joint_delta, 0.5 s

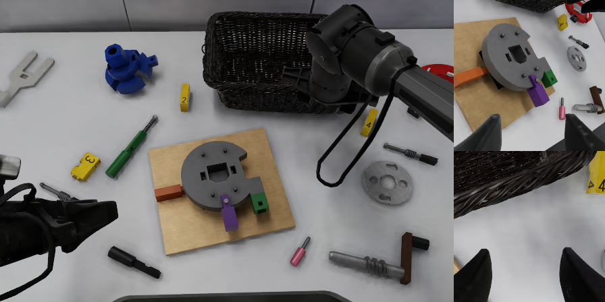R joints 29 113 -91 -18 65 56, 407 -162 127, 26 -15 -95, -35 -93 6, 45. L joints 14 50 -20 -70 60 61, 195 164 194, 49 -72 -49, -34 -67 66, 39. Camera -9 9 698, 50 -1 -87, -1 -100 1

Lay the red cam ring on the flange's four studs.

R434496488455491549501 L500500500500500500501
